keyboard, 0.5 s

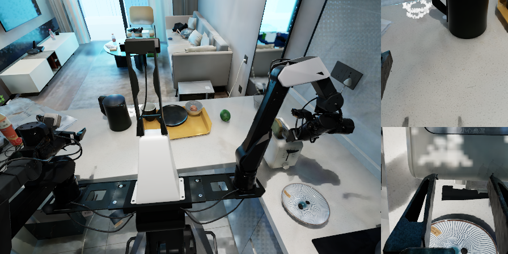R 440 577 582, -8 90 43, 99 2 15, 40. L -461 495 560, -5 24 97, 99 11 2, 101. Camera 777, 0 65 76, 100 -1 0

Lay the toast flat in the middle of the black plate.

R> a19 f4 w54 k1 x1
